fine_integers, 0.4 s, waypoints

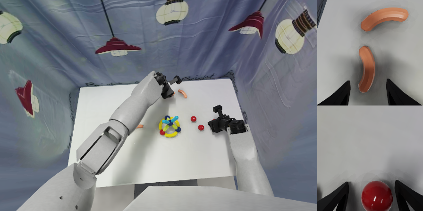R 458 -265 14, 46 20 -87, 39 -92 0, 60. L 630 1 51, 16 -33 -93, -91 -42 0, 47. Base. Head 0 65. Camera 161 60 897, 41 0 -91, 0 -100 0
45822,-26534,1442,-28804,-5810,-7673,5999,63012,51,5124,24524,-15596,4710,4677,0,0,0,0,11430

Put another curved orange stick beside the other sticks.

45304,-26435,5356,-28647,-5793,-8300,6040,62839,-354,3133,24236,-15873,4575,4734,0,0,2,0,11425
